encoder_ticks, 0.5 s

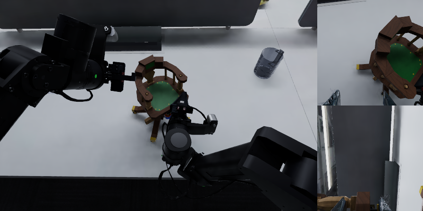R joints 55 113 46 70 65 87, 381 -58 154, 98 -21 -2, -2 0 -100, 35. L joints -30 86 98 -59 -5 -14, 360 122 293, 61 -25 -75, -26 -96 11, 42. Camera 4 4 707, 54 2 -84, -1 -100 -3
2672,3329,2575,2845,2792,3037,35,1703,3032,3167,1380,1988,1893,42

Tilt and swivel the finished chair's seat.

2760,3303,2516,2894,2873,3017,35,1703,3032,3167,1380,1988,1893,43
